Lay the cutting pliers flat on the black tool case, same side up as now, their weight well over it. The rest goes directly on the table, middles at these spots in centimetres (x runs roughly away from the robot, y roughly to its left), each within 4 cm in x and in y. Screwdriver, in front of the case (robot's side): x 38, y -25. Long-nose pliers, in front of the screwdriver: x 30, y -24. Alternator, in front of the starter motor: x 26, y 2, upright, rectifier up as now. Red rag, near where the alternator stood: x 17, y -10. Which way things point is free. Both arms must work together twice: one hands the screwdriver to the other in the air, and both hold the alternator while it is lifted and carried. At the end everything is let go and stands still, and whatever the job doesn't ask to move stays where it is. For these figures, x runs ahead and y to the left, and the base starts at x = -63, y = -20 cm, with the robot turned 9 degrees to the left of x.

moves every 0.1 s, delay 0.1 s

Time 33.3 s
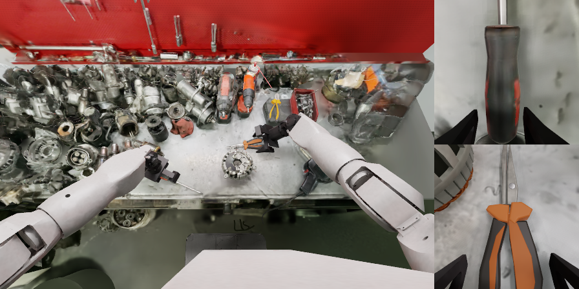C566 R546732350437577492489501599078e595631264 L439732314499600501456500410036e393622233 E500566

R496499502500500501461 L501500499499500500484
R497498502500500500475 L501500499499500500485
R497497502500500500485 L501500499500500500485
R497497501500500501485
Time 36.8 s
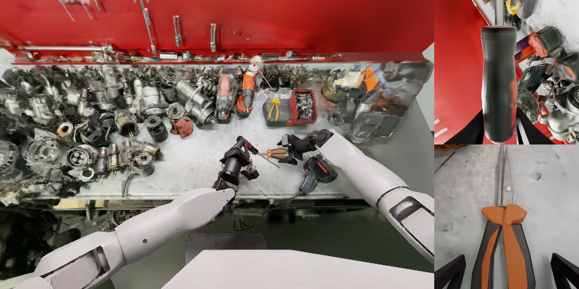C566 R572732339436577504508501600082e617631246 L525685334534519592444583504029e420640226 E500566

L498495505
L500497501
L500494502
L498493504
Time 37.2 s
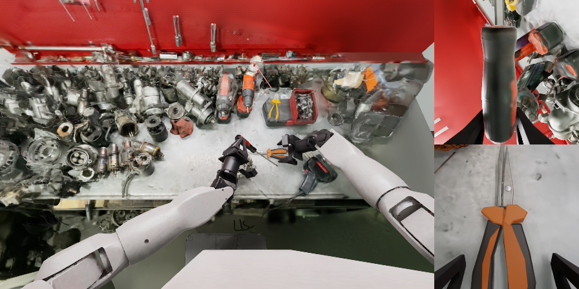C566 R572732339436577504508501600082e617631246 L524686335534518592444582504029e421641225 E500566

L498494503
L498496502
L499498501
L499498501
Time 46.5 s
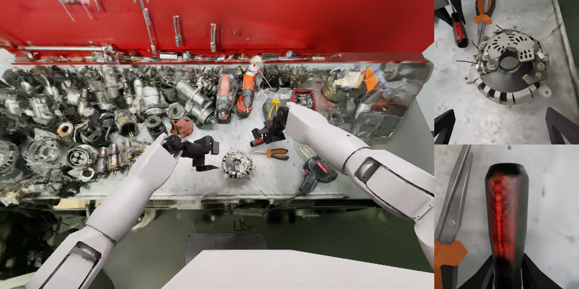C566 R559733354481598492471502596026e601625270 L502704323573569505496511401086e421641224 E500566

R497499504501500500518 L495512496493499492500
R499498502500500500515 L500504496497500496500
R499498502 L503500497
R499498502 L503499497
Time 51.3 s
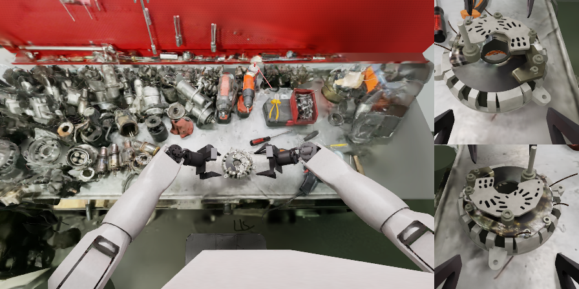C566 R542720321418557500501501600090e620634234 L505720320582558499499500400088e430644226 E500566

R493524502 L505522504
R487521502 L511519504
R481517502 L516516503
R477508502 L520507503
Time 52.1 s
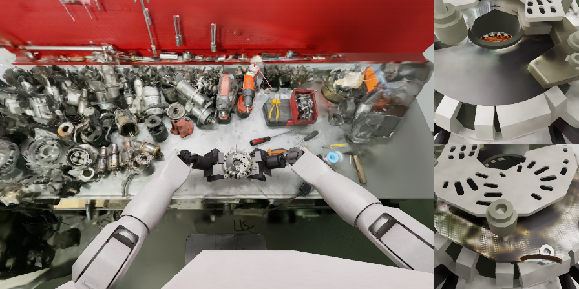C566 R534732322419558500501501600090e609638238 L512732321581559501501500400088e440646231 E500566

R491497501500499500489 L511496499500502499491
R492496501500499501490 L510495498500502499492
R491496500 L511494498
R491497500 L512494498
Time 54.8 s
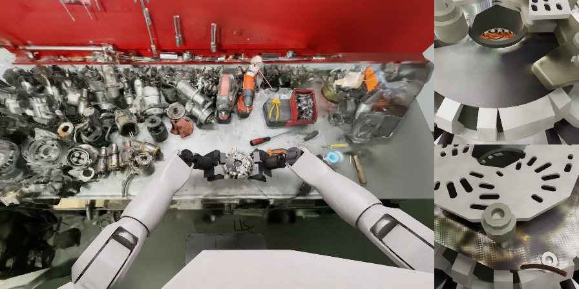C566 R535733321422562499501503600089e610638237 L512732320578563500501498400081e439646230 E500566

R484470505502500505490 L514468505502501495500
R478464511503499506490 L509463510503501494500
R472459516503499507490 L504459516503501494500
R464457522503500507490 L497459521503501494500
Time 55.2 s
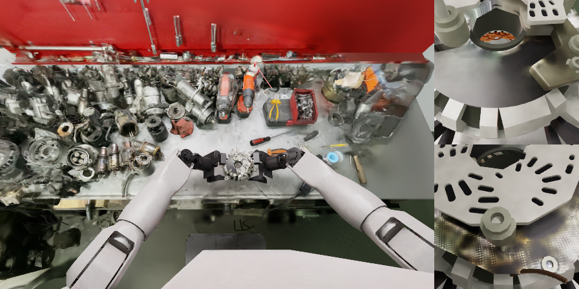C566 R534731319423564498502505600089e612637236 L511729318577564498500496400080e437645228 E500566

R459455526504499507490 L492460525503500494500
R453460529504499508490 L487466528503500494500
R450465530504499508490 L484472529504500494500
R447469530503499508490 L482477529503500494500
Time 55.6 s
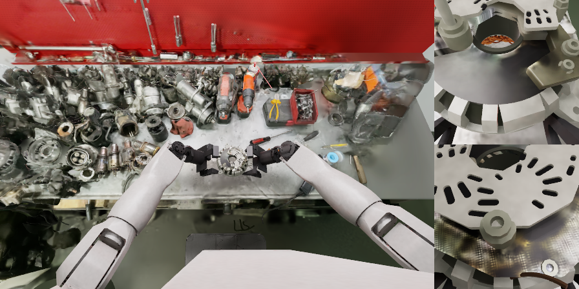C566 R527726324424565499502505600089e609638239 L503722324578563498500497400080e432644230 E500566

R447471529503499508490 L482480527503500495500
R449472528503499508490 L484480527503500495500
R450472528503499508490 L485480527503500495500
R454475527503499508490 L489483526503500494500
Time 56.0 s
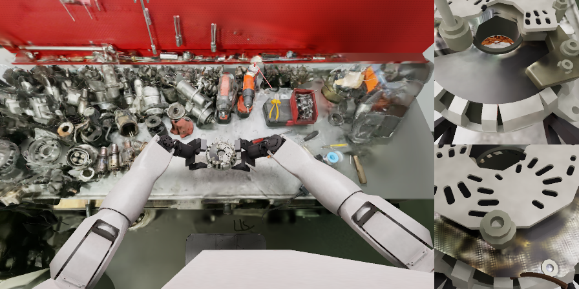C566 R516726331424565498502505600089e599639245 L492723330578563498500496400080e430642235 E500566

R457478525504499508490 L492486524503500494500
R463481521504499508490 L498490520503500495500
R468482518503499507490 L503492517503500495500
R474483515503499507490 L508492514503500495500
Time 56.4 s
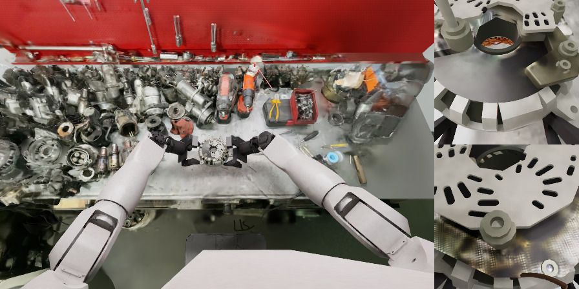C566 R508729335424564498502505600089e590639251 L484725334578563498500496400080e429640240 E500566

R479483514504499508490 L510492513503500495500
R481483513504500508490 L511492513504501495500
R481483513503500507490 L510493513503500495500
R481483513502500507490 L508494512503499496500
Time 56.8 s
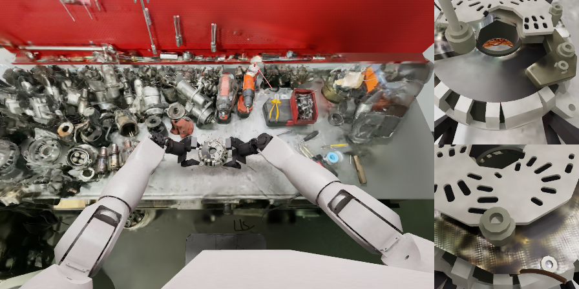C566 R508733335423564499501504600088e587639253 L484728335579561498499497400080e431640243 E500566

R481485511502500507490 L508496510502499497500
R481485509502500506490 L508496507502499497500
R482487508502500505490 L508498506
R483489507502500505490 L507501506
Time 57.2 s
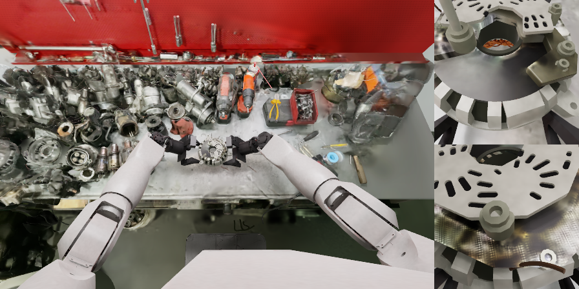C566 R508733337422562498501504600088e585639254 L484729337580560498499499400080e433640245 E500566

R483490507502501504490 L507500505
R484492507502501504490 L507501504
R485495506502501504490 L506502504
R485495506502501503490 L506501504
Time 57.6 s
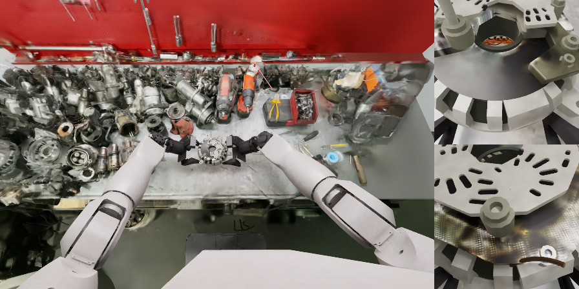C566 R508733338420560497499504600087e583638256 L484730337581559499499499400080e434640246 E500566

R500500500500500500490 L500500500500500500500 B500500500
R500500500 L500500500
R495494499 L502499501
R495494499 L501498501
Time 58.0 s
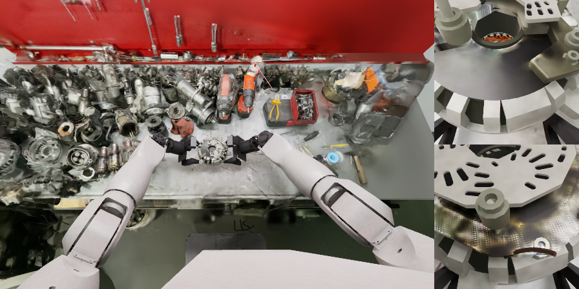C566 R508733338420561497499504600080e583638256 L484731337581559499499499400080e435639247 E500566

R495494500 L501498501
R495494500 L501498501
R495494499 L501498501
R503491499500500502511 L492495501500500500514
R510487499500500503511 L484492501500500500510
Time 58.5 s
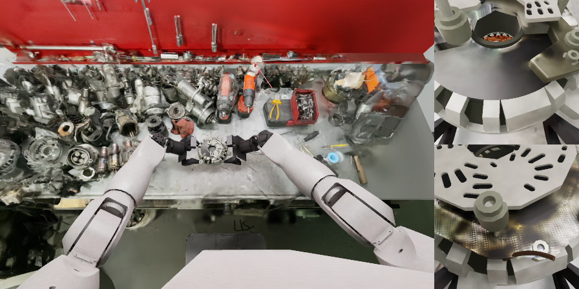C566 R508733338421562497499504600081e584638256 L484731337581559499499499400081e434639247 E500566

R516481500500500502507 L478483502500500500506
R522479500 L474478502
R519479500 L478478500
R517483499 L480481500
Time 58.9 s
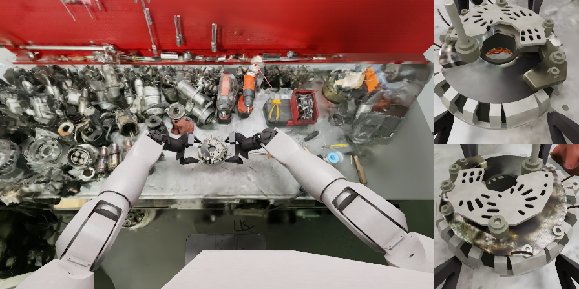C566 R510725339419558497499503600090e590638253 L483724338582557498497500400089e431639245 E500566

R519485496 L481479499500495503500
R521482494 L480475499500492503500
R538482486500504496500 L479475499499482506500
R553483480500507495500 L479479501498475509500
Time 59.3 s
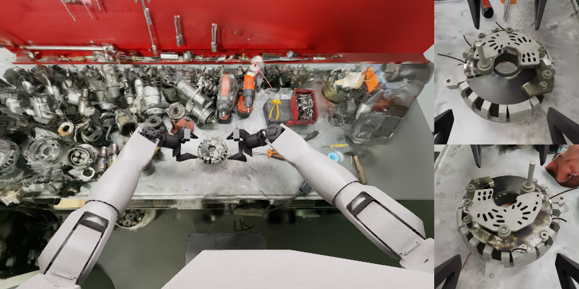C566 R513715338419558498499503600090e599637249 L480714339581558506507501400089e424639237 E500566

R546493481499505495500 L484487495498482507500
R551498475498506494500 L486490495497482506500
R554493474499508493500 L483488504496474508500
R537492477500505496500 L489488502498483505500
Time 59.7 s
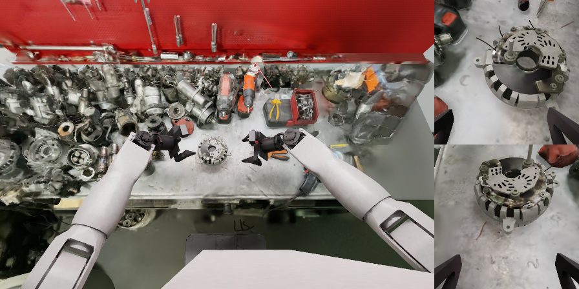C566 R529709332421562506509502600090e615635238 L474707341570566528538500408089e420641223 E500566

R548497476499507493500 L493492500497484504500
R556494474498511492500 L486494508495475507500
R561487464498511493500 L487490513495471507500
R567493463497511491500 L491494513494472506500
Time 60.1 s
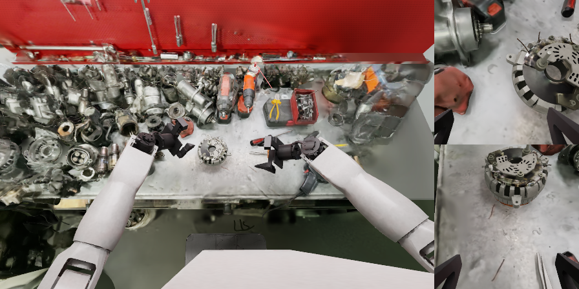C566 R541704325425565514519501598090e627631226 L471703344555571543562500421089e423643216 E500566

R547500473498507493500e527480467 L496498507496484503500
R542498474498506494500e524479469 L496502508496483502500
R525497483498504497500 L490502506497487503500
R533494475498504496500 L484502511495481504500
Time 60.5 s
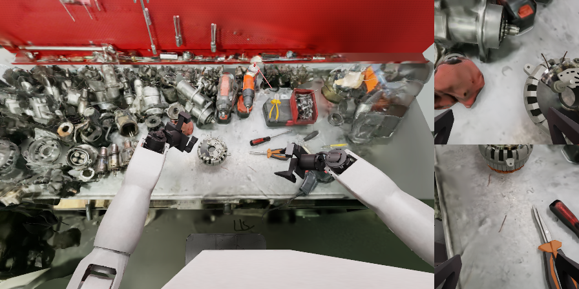C566 R561700315433570523533501594090e641622211 L470702349536577553583499445089e437647213 E500566

R533498484498505495500 L493502507496487503500
R539495479498505495500 L494504511495482502500
R542492477498505495500 L491507516493475503500
R536493477498503496500 L485512521491470503500
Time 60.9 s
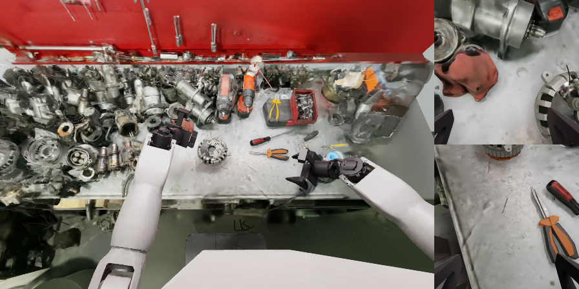C566 R572697309437573527540501591090e648615205 L468704352521581555594500465089e450649215 E500566

R532499481498501496500 L492513523491469501500e573495533
R521498489499501497500 L495513520492474500500e559492532
R516498492 L495513516493480500500e544491529
R510499495 L498508509496489500500e523494518
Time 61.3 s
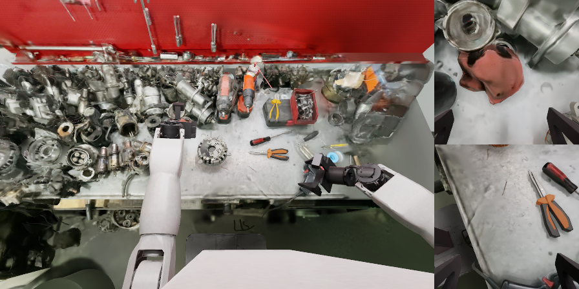C566 R581695304440575528543502590090e654607200 L464708359502585552600500497089e469649222 E500566

R508501497 L499501503499497500500
R506500500 L492500499
R506500500 L485502497
R506500500 L486502497
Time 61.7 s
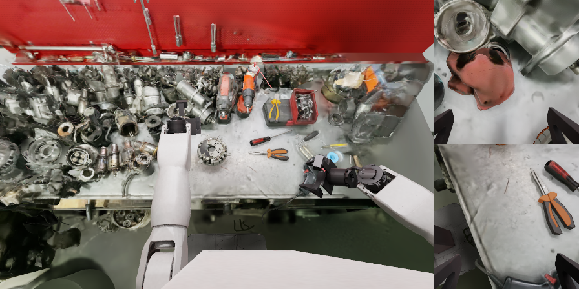C566 R581695303440575527543502590090e655606199 L468709362501586551600497502089e475648227 E500566

R506500500 L488502497
R505499500 L490501498
R504499500 L495500499
R502500499
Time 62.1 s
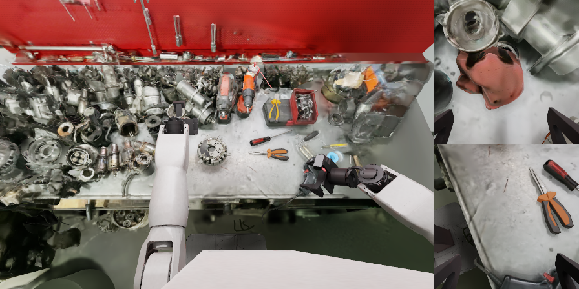C566 R582695303440575527543502590090e655606199 L465709361499586551600499503089e474648227 E500566

hold
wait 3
L500508504
L499518509
L499529513
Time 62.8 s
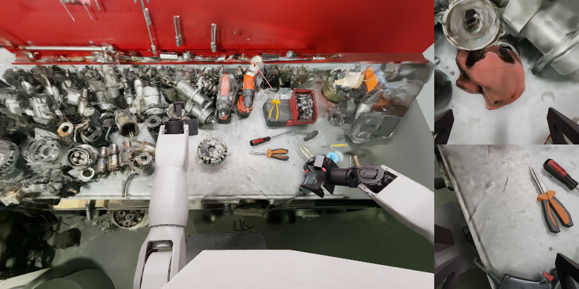C566 R582695303441576527543501590090e655606199 L465712362499587550600499503089e474648228 E500566

L499530518e488494525
L499523518e486494524
L496517516
L496510512
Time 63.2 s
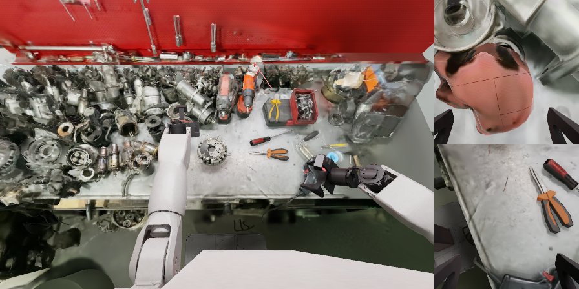C566 R582695303441576527543501590090e655606199 L465724366499587550600500503089e471646235 E500566

L500507510
L501505505500500499460
L503505501499501498460e491498503
L507504499499501497460e491499501
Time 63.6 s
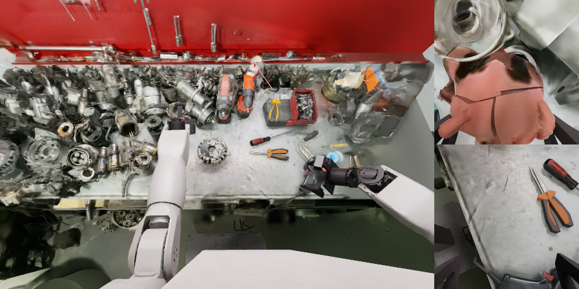C566 R582695303441576527543501590090e655606200 L462725371496586551600502504067e470645240 E500566

L504506497499501498460
L501508494499500499460
R500498500 L502509493499500499462
L502509493499500499462
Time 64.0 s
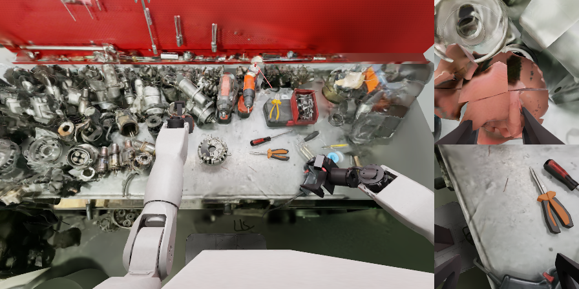C566 R582695303441576527543501590090e655605199 L462724372498586551600501503039e467645240 E500566

L502508494499500499462
L502508494
L502509493
L502509493
L503508494
L502508493
L502509493
L502509493
L503498488
L503487482
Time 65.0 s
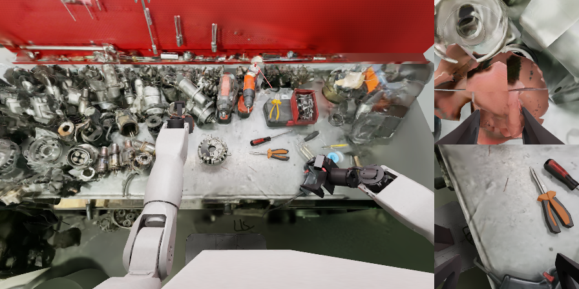C566 R582695303441576527543501590090e655605199 L462724372498586552600501503039e467645239 E500566

L505470473498502499490
L507455471499503500490
L510445471501504500490e472507458
L515446467501505499490e405498469
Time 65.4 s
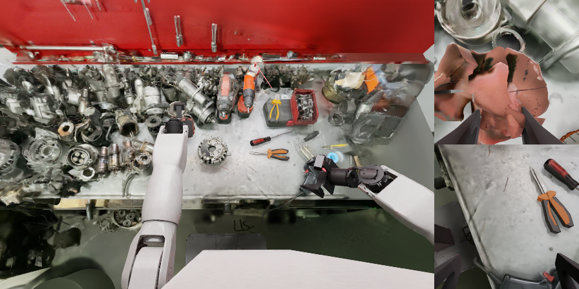C566 R582695303441576527543501590090e655605199 L465712362500587549600500501038e465648228 E500566

L515444460500507500490e384490476
L514437449499508502490e376483478
L532433436499511501490e382478478
L551433423497513501490e395476478
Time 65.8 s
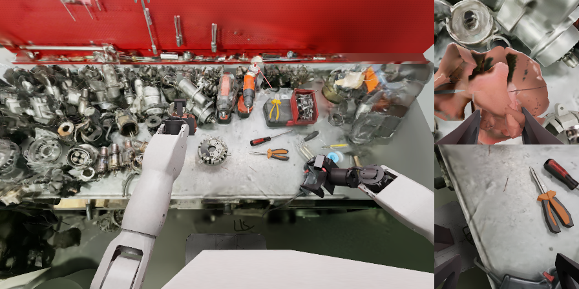C566 R582695303441576527543501590090e655605199 L467699358501585552600499499038e448648222 E500566

L565441412496515500490e415479475
L575449406496516500490e437483474
L579466407496516500490e461489474
L575484421497514500490e485495477
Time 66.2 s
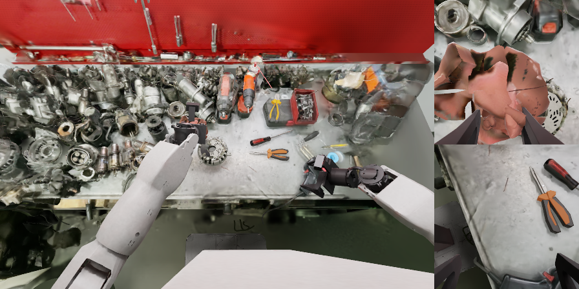C566 R582695303441576527543501590090e655605199 L484684338505586551599501487038e430645217 E500566

L559508449499509499490
L543522472501504500490
L540531479501505500490
L541541478499506499490
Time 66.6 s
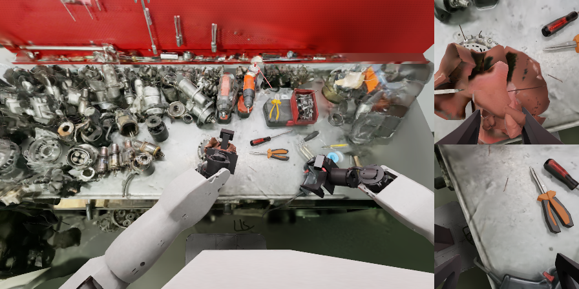C566 R582695303441576527543501590090e655605199 L509689317513587549596501474038e429645211 E500566

L532549485499505500490
L524551492500504500490
L513547498
L506541501501501500490
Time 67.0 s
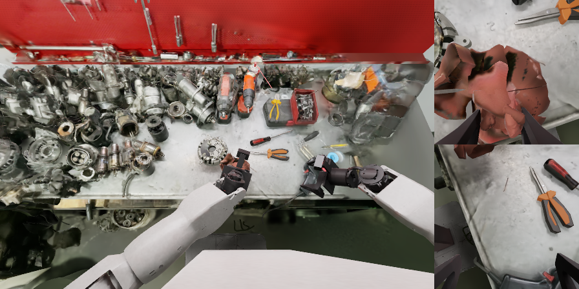C566 R582695303441576527543501590090e655605199 L522710308517587546594500466038e432646212 E500566

L503530503
L502522504
L503513503
L504509502
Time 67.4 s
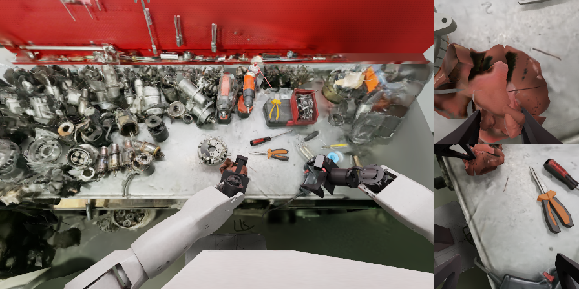C566 R582695303441576527543501590090e655605199 L522722309516587547594501466037e434646214 E500566

L502508500499501500540
L500506499499501500540
L500503498499500500540
L500501499500500500527
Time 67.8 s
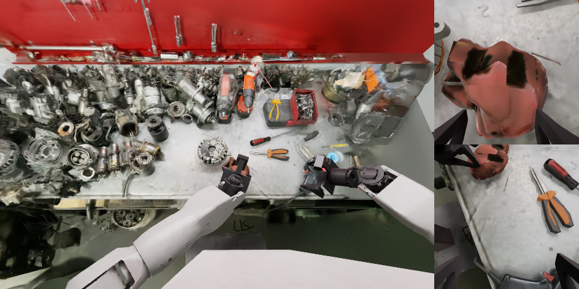C566 R582695303441576527543501590090e655605199 L522724310517586547594500466070e435647216 E500566

L502499499500500499512
L501500499500500500505
hold
hold
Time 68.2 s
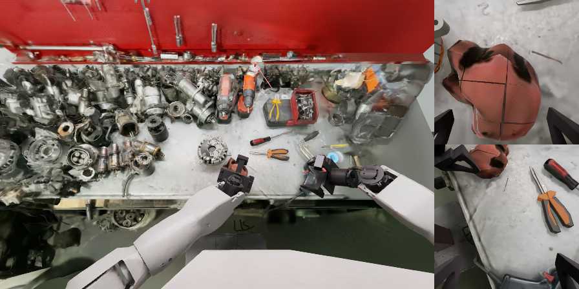C566 R582695303441576527543501590090e655605199 L522725310517587547594501465089e435647215 E500566

hold
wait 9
L500489499
L500479499
L497467490
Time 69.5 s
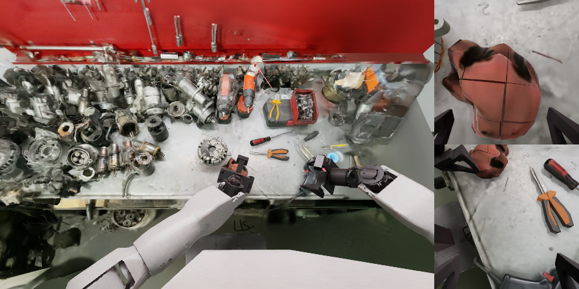C566 R582695303441576527543501590090e655605199 L523723310517587547594501466089e434646215 E500566

L493461483
L489463474
L486468469
L489474473
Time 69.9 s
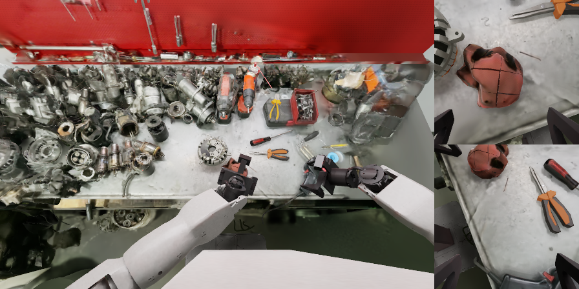C566 R582695303441576527543501590090e655605199 L523709305518586548594500466089e431646210 E500566

L491479478
L494485487
L494490491
L497493496
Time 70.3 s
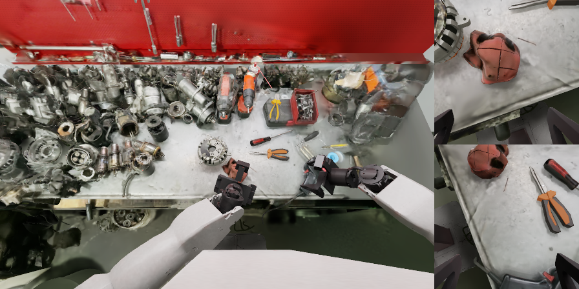C566 R582695303441576527543501590090e655605199 L519701296518586547594500465089e426644202 E500566

L497497498
L498499499
L498499499
L498499499
L498499499
hold
